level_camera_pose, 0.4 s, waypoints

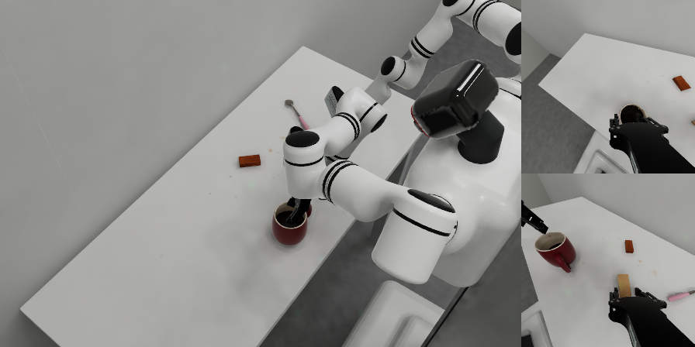R 152 1163 932, -53 84 -11, -20 0 98, 46. L 72 1067 691, -39 91 -12, 7 16 98, 48. Camera 1199, 0 80 60, 100 0 0
R538791483447584489480500598046 L518767423461591488507516598048

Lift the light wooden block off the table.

R537793482446584489480500598001 L514765425458591504538513592048
